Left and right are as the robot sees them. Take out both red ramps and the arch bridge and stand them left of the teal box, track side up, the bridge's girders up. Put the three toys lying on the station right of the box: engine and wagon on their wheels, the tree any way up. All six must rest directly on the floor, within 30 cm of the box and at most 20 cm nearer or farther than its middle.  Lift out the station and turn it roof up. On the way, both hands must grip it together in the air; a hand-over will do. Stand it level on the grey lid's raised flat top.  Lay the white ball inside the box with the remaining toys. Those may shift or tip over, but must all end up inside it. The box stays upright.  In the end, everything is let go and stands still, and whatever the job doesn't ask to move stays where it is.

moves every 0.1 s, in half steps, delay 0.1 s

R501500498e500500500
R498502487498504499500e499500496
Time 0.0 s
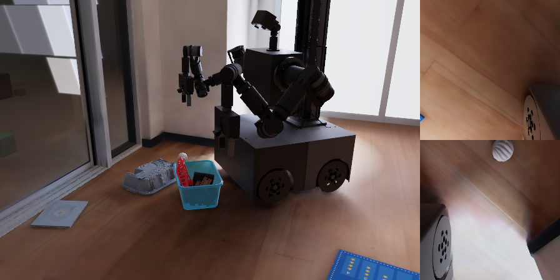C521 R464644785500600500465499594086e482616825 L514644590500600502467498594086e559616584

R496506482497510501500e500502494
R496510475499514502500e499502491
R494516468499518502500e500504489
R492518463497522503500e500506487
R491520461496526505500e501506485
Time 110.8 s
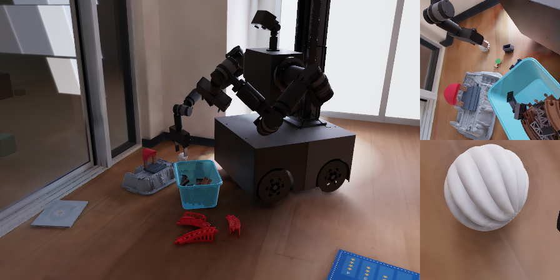C521 R455727790506598517563509423081e491628825 L500612658495554584578555469086e558609581

R501526504
R501516503
R502516501
R501524504
R501516503
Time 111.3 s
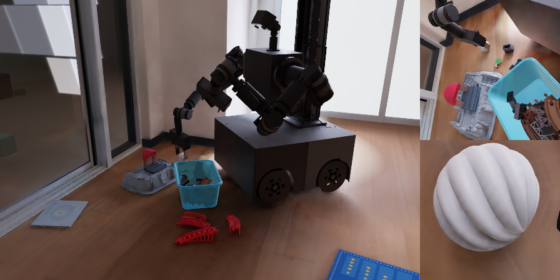C521 R455732791506598517564509423081e492630824 L500612658495554584578555469086e558609581

R502504501499500502495
R500500500499500502495
R501500498500500500493
R500500500502500501493
R500500500500500500493
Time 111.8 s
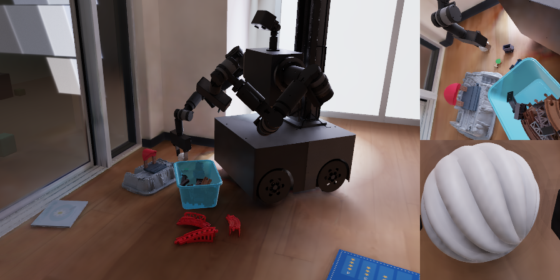C521 R455734791506598517564509424073e493630824 L500612658495554584578555469086e558609581

R499500502500500500493
R500500500500500500493
R500500500500500500493
R500500500500500500493
R500500500500500500493
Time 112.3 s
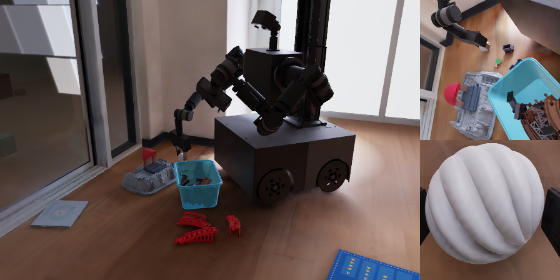C521 R455734791505598517564510424062e493630823 L500612658495554584578555469086e558609581

R500500500500500500493
R500500500500500500495
R500500500500500500495
R501454498500498500506
R501410498
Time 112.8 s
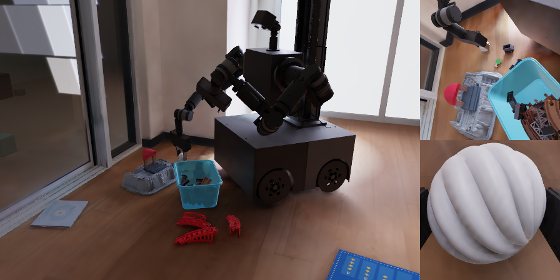C521 R457731791506598517565509425060e492629824 L500612658495554584578555469086e558609581

R506408472497494501500
R512416447495488502500
R517424434492484504500
R518426430490482505500
R518428430490482505500
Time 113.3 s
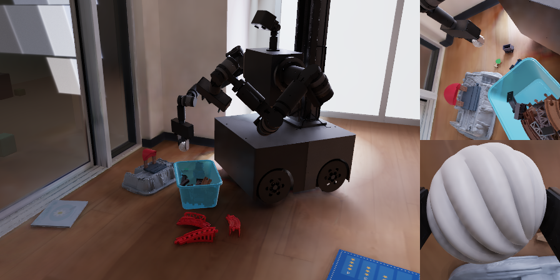C521 R459710780502599513572507430060e489624828 L500612658495554584578555469086e558609581

R517428428492484504500
R519426428492484504500
R520424426490482503500
R520426426490482503500
R519426428492482506500e492498451
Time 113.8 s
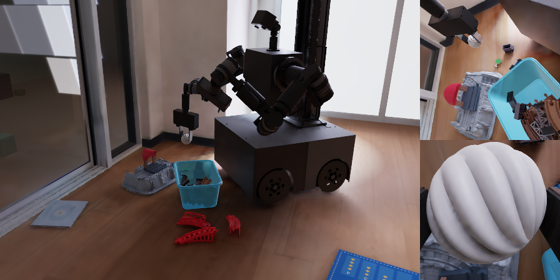C521 R464690761497600504582505442060e485620821 L500612658495554584578555469086e558609581

R517428428492482506500e496502446
R520428426490484503500
R513458456496490501500
R504490489
hold
